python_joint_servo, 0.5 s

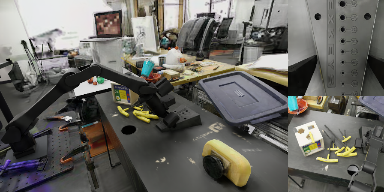R joints -15 147 116 -28 -7 -11, 587 -133 25, 52 -1 -86, -3 -100 -1, 79. Camera 212 -640 464, 41 81 -43, 87 -48 -8
arm.servo_j([-0.257, 2.561, 2.019, -0.496, -0.123, -0.190])
arm.gripper.move(0.079)

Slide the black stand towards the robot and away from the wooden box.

arm.servo_j([-0.310, 2.504, 1.909, -0.449, -0.147, -0.242])
arm.gripper.move(0.060)
